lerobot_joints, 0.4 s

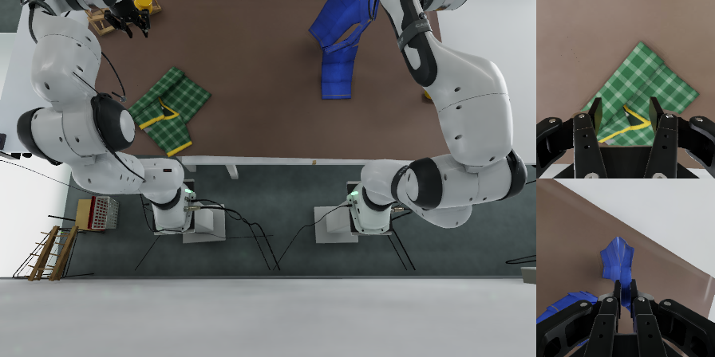R joints -6 -29 12 -113 11 122 -26, 519 -291 501, 60 15 -79, 47 -86 20, 12. L joints -1 -13 3 -116 0 104 3, 492 464 266, 0 0 -100, 4 -100 0, 50. Camera -237 15 1139, 25 0 -97, 1 -100 0
{"right_j1.pos": -6.2, "right_j2.pos": -29.3, "right_j3.pos": 12.0, "right_j4.pos": -113.3, "right_j5.pos": 10.6, "right_j6.pos": 122.4, "right_j7.pos": -26.5, "right_grip.pos": 13, "left_j1.pos": -1.1, "left_j2.pos": -12.5, "left_j3.pos": 2.7, "left_j4.pos": -115.8, "left_j5.pos": 0.2, "left_j6.pos": 103.9, "left_j7.pos": 2.9, "left_grip.pos": 58}

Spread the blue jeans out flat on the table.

{"right_j1.pos": -13.1, "right_j2.pos": -29.6, "right_j3.pos": 7.8, "right_j4.pos": -102.9, "right_j5.pos": 5.7, "right_j6.pos": 111.1, "right_j7.pos": -19.5, "right_grip.pos": 0, "left_j1.pos": -1.1, "left_j2.pos": -12.5, "left_j3.pos": 2.7, "left_j4.pos": -115.8, "left_j5.pos": 0.2, "left_j6.pos": 103.9, "left_j7.pos": 2.9, "left_grip.pos": 58}
